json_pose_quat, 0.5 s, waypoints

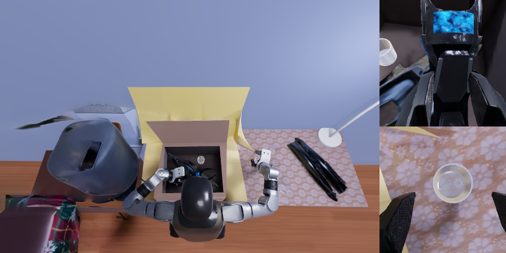R 297 -352 69, 51 -11 -85, -24 -97 -2, 74. L 187 46 113, 6 -84 -54, -99 -12 7, 32. Camera -86 12 1219, 47 3 -88, 2 -100 -2
{"right": {"position": [0.297, -0.352, 0.069], "rotation": [0.025, 0.955, -0.120, 0.270], "gripper": 0.074}, "left": {"position": [0.187, 0.046, 0.113], "rotation": [0.342, 0.667, -0.569, 0.338], "gripper": 0.032}}

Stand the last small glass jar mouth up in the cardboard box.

{"right": {"position": [0.310, -0.358, 0.027], "rotation": [0.033, 0.956, -0.119, 0.265], "gripper": 0.075}, "left": {"position": [0.169, 0.055, 0.078], "rotation": [0.294, 0.645, -0.658, 0.254], "gripper": 0.026}}
